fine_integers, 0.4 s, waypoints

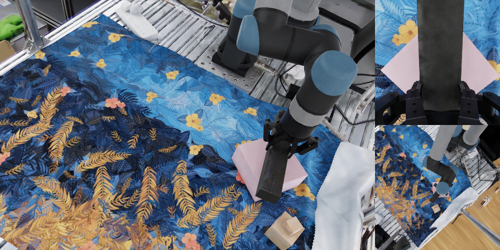R 373 274 127, 0 0 -100, -18 98 0, 37. Camera 913 215 776, -57 -22 -79, -51 85 13
37296,27438,12679,2806,-31269,64,3719

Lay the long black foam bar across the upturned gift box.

37031,27413,11136,2034,-31318,67,7
